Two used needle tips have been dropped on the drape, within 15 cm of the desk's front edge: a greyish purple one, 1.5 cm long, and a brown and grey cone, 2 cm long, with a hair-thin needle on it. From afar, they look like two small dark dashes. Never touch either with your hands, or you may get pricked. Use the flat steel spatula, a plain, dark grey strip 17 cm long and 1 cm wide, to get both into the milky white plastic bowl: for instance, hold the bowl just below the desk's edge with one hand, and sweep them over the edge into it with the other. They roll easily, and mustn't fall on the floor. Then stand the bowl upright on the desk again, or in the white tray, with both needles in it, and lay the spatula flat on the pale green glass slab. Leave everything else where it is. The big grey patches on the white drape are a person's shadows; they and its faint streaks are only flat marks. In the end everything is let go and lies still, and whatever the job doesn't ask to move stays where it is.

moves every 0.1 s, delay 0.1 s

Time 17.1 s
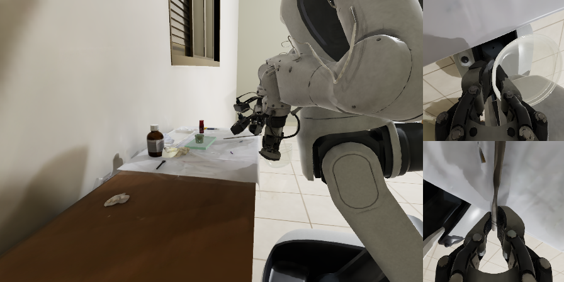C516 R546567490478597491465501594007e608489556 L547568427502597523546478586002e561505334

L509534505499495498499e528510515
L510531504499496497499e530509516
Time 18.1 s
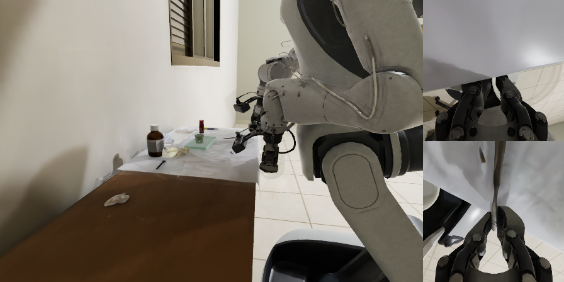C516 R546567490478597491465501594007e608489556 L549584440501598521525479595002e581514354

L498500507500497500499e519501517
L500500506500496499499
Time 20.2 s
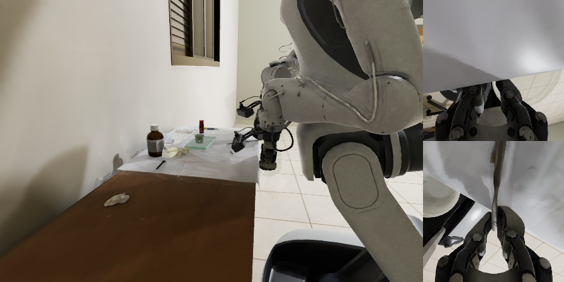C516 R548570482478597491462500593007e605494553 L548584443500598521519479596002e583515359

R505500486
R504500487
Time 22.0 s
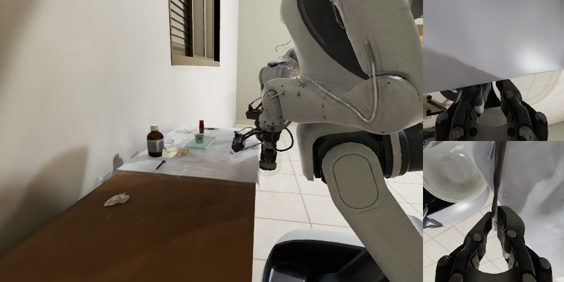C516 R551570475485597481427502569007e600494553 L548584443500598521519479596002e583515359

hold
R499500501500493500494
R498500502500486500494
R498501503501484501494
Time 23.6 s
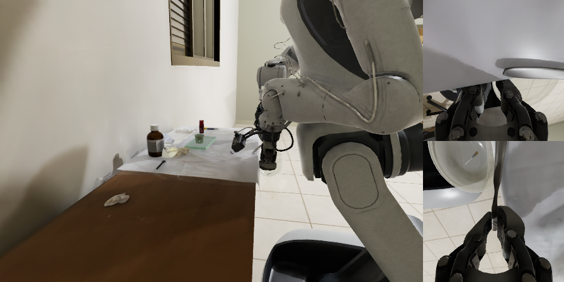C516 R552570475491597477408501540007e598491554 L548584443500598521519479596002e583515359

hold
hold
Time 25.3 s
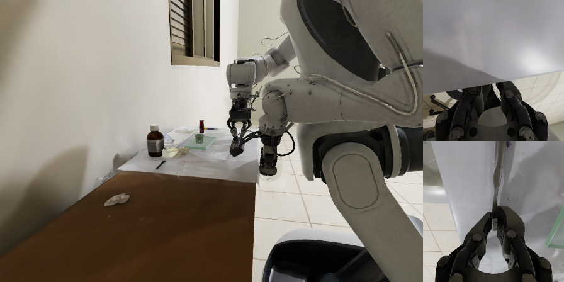C516 R526567468496597476402502520007e575493545 L546584433500598521519479596002e592510356

R487499496500497500494 L500500495
R486499495500497500494 L499500494
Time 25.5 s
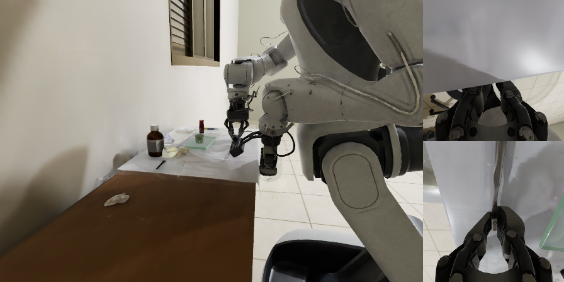C516 R524567467497597476402501518007e572492544 L546584432500598521519479596002e592510355

R487499496 L500500495e505498500
R489498497500498501494 L500499496e506498501
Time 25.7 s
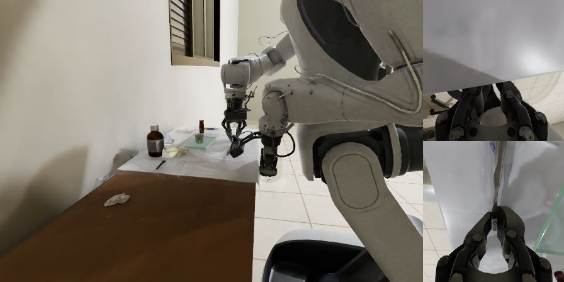C516 R521567466498597476401502516007e570492543 L546584431500598521519479596002e592510355

R491498498 L500499497
R491499498 L500500498
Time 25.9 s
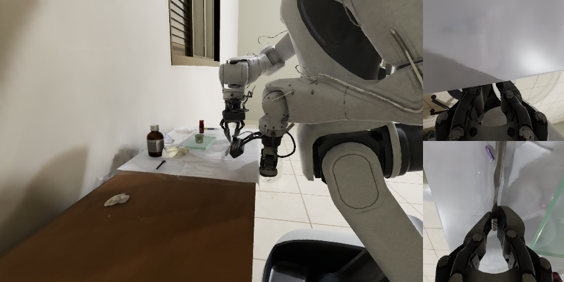C516 R520567466498597476401501515007e569492542 L546584431500598521519479596002e593509355

R491499497499499500494e490493498 L500500498
R491498497499498500494e490492498 L500500497
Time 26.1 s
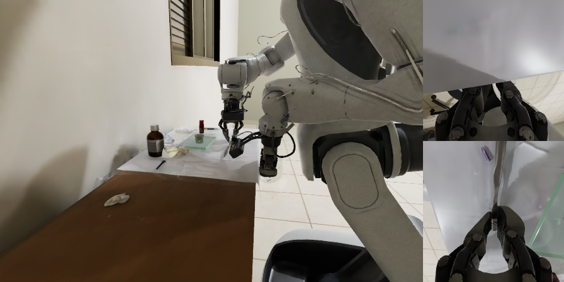C516 R519567465498597476401501514007e568492541 L545584430500598521519479596002e593509355

R493498500 L500500497
R497499500
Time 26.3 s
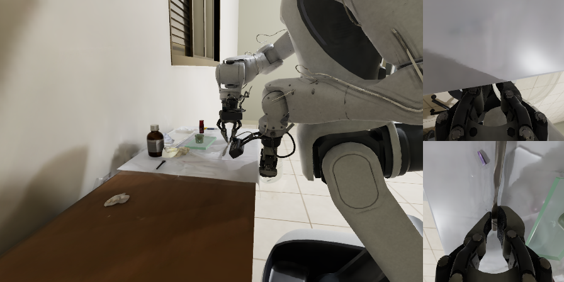C516 R517567465498597476401501513007e566491541 L545584430500598521519479596002e593509355

hold
hold
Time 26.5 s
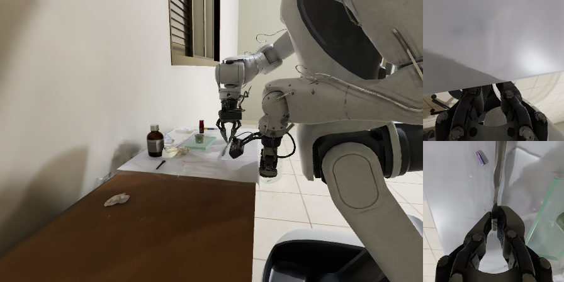C516 R517567465498597476401501513007e566491541 L545584430500598521519479596002e593509354

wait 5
R501504501
R502509502500499500494
R503509503
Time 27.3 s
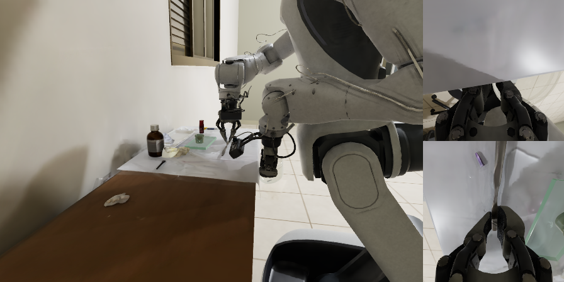C516 R517567465498597475401501512007e566491541 L545584430500598521519479596002e594509354

R503507502
R506504499
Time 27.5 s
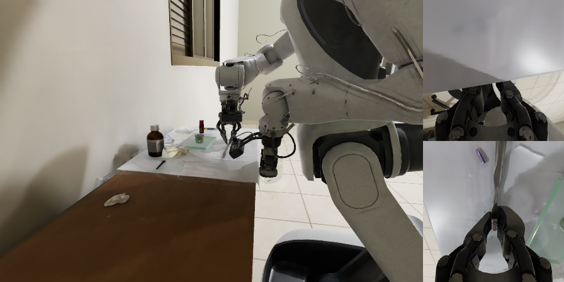C516 R517569465498597476401501512007e566491541 L545584430500598521519479596002e594509354

R510502498
R517501497
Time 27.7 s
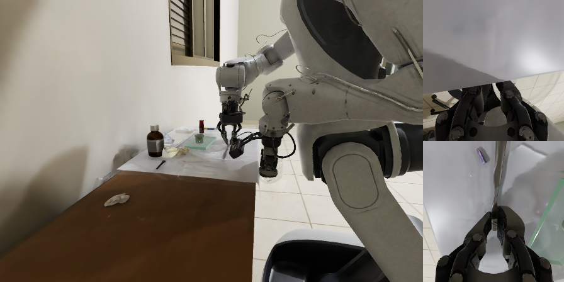C516 R517569465498597476401501512007e567491541 L545584430500598521519479596002e594509354

R522501497
R525501496
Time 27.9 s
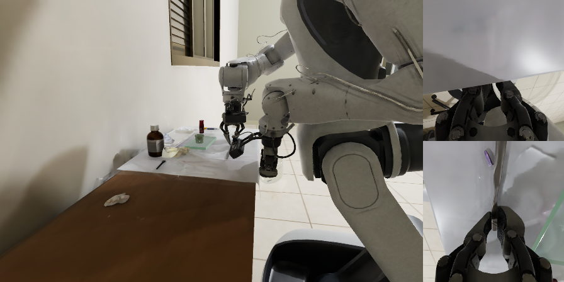C516 R520569464498597475401501512007e568491541 L545584430500598521519479596002e594509354

R525501496
R526501496500502500494
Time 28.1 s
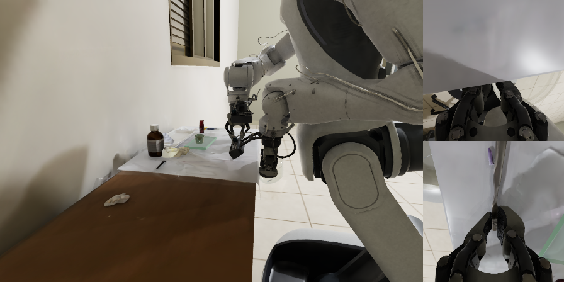C516 R526569463498597475401501512007e570492543 L545584430500598521519479596002e594509354

R528501496500504500494
R532501494500508499494
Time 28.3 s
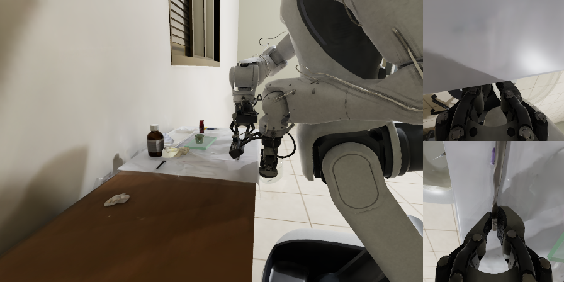C516 R529569463497597475401500514007e572493543 L545584430500598521519479596002e594509354

R531501494500511499494
R523501495500507499494
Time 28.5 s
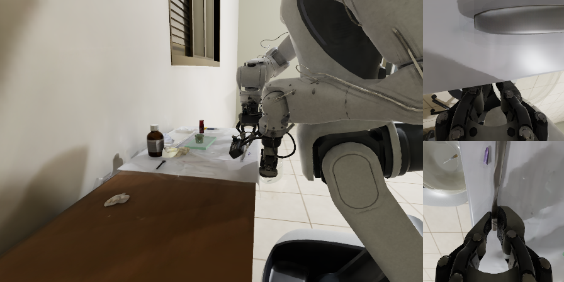C516 R536569461495597476402500522007e575494545 L545584430500598521519479596002e594509354

R519501496500506499494
R516501497501508500494
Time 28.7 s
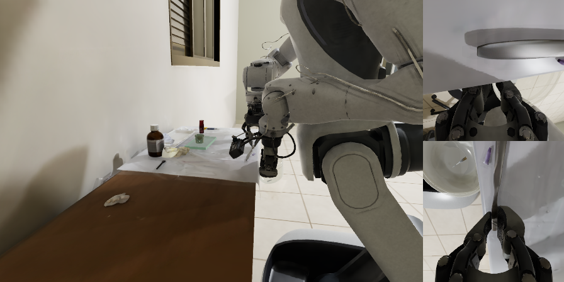C516 R540569460494597476404501527007e578495545 L545584430500598521519479596002e594509354

R518501496500507499494
R515501497500505499494e502499502
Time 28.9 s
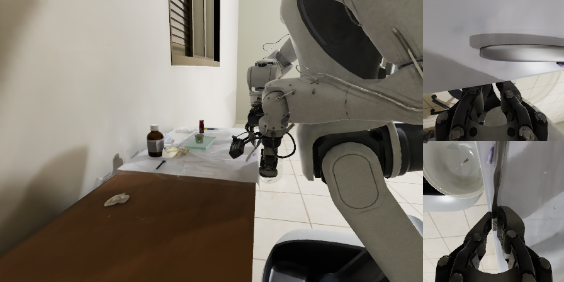C516 R542569460493597477405500531007e579496545 L545584430500598521519479596002e594509354

R511501498500505500494e500498502
R508500498500504500494
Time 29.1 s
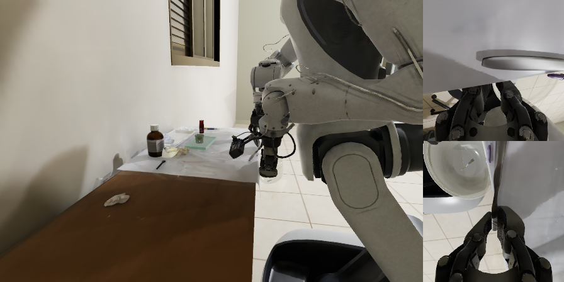C516 R545570459492597477407501536007e580496545 L545584430500598521519479596002e594509354

R508499498500504500494
R509500498500504500494
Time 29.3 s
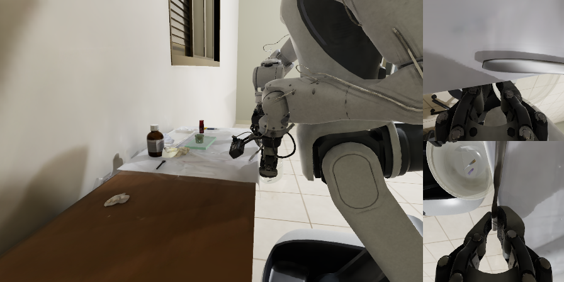C516 R546570458491597477408501539007e580496545 L545584430500598521519479596002e594509354

R510501498500504499494
R508501498500503499494
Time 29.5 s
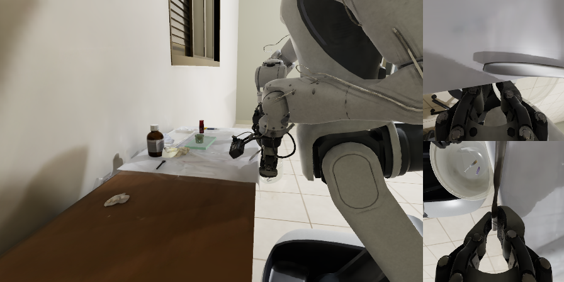C516 R547570458490597477409501541007e580497545 L545584430500598521519479596002e594509354

R505500499e497497500
R503500500e496497501
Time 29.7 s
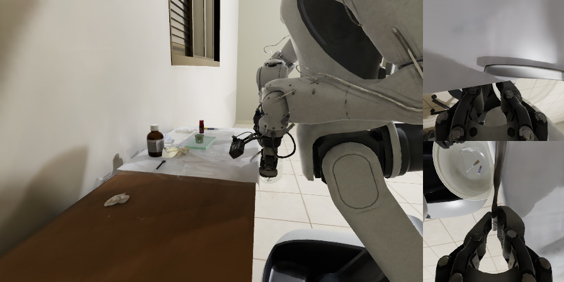C516 R549570457490597477410501543007e581497545 L545584430500598521519479596002e594509354

hold
hold
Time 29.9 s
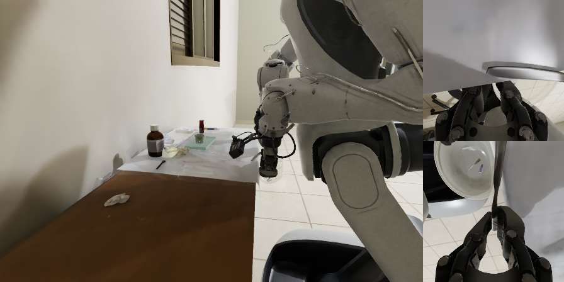C516 R550570458491597478410502543007e580496545 L545584430500598521519479596002e594509354

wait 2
R492497505500499500494 L507500495500508500499
R485494511500498500494 L514501490500516500499
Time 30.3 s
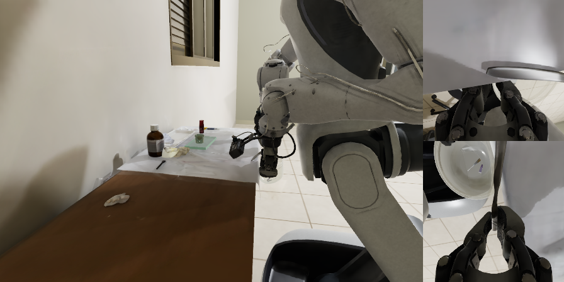C516 R550570458491597477410501543007e580496545 L545584430500598521519479596002e594509354

R474492518500497501494 L514493489500516501499
R471491521500497501494 L509484491500513501499
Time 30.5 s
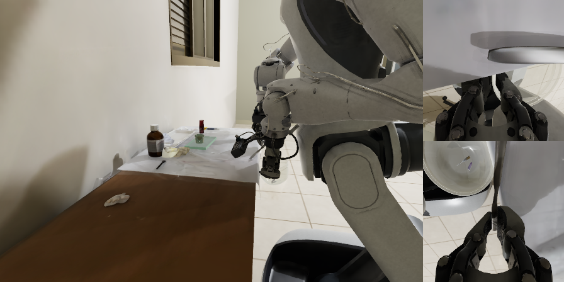C516 R548569459492597477409502541007e580495546 L548584428502598522530479593002e592508351

R470492521501498501494 L502473496501509501499
R471493520501498501494 L496466498501506502499
